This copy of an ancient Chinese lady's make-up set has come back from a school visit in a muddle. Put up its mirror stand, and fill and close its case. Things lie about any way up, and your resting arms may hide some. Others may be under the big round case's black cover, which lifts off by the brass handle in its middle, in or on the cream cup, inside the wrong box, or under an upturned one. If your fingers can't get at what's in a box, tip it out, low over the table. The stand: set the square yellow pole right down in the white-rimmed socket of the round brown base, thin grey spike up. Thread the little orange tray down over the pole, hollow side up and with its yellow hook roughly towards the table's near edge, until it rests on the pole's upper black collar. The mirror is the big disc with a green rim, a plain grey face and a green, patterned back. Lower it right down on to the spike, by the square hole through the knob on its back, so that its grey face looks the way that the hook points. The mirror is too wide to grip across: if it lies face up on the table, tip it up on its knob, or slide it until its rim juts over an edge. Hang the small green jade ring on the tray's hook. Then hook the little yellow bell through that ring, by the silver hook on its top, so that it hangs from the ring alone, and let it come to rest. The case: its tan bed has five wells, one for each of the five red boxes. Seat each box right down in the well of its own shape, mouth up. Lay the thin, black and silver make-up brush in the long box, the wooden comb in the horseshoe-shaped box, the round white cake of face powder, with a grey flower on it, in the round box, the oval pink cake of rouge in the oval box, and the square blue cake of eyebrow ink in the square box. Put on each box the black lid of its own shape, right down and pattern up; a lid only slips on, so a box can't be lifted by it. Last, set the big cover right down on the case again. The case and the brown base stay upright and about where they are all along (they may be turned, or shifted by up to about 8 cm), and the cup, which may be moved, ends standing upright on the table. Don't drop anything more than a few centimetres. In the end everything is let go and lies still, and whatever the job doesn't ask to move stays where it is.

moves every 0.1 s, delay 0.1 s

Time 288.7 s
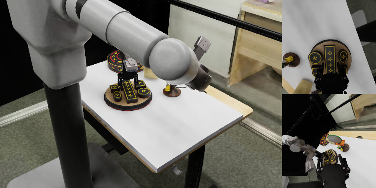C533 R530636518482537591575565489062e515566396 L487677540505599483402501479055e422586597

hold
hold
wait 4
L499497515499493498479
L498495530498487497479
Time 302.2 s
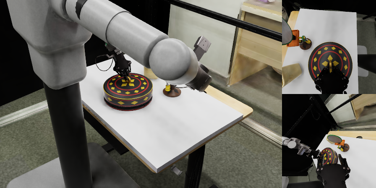C533 R530636518482537591575565489062e515566396 L487667542538585463430500428008e398579606

L499508499
L499508500
L499506500
L499503500
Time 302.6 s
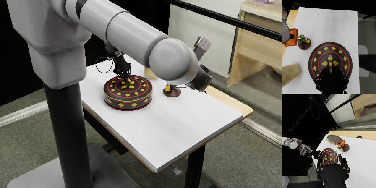C533 R530636518482537591575565489062e515566396 L487669542538585463430500428008e398580606

L499502499
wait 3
L500501500500500500526
L500501500500500500526
L499501501500500500520
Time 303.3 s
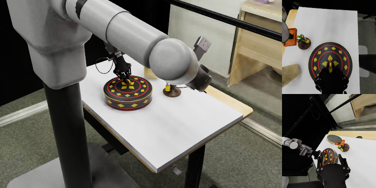C533 R530636518482537591575565489062e515566396 L487669541538585463430500428028e398580606

L499501501500500501505
L499501501
hold
hold
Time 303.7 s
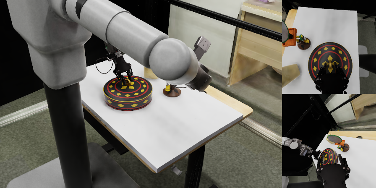C533 R530636518482537591575565489062e515566396 L487670541538585463430500428033e398580606

L499490501
L499479501
L501473501
L501473501
L500473501
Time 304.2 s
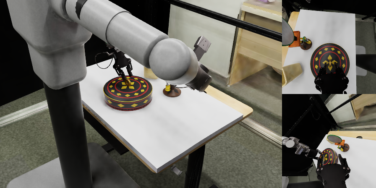C533 R530636518482537591575565489062e515566396 L486661541537585463430499428033e397577607

L500473501
L500484501
L500494501e496502499
Le496504499
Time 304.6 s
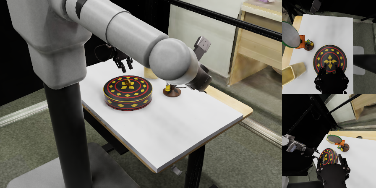C533 R530636518482537591575565489062e515566396 L487654542538585463430500429033e396575608

hold
hold
hold
hold
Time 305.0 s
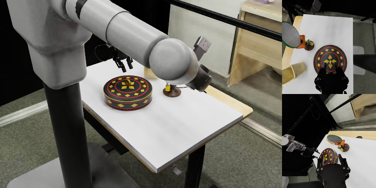C533 R530636518482537591575565489062e515566396 L487654541538585463430500428033e395575608

hold
hold
hold
hold
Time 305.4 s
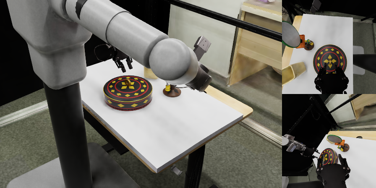C533 R530636518482537591575565489062e515566396 L486654542538585463430500428033e395575608

hold
hold
hold
hold
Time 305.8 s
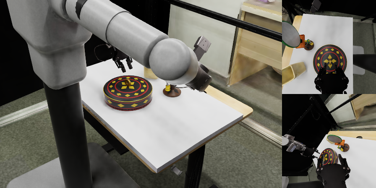C533 R530636518482537591575565489062e515566396 L486654542538585463430500428033e395575608

hold
hold
hold
hold
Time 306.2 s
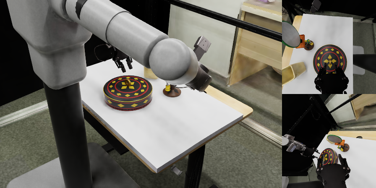C533 R530636518482537591575565489062e515566396 L486654542538585463430500428033e395575608

done
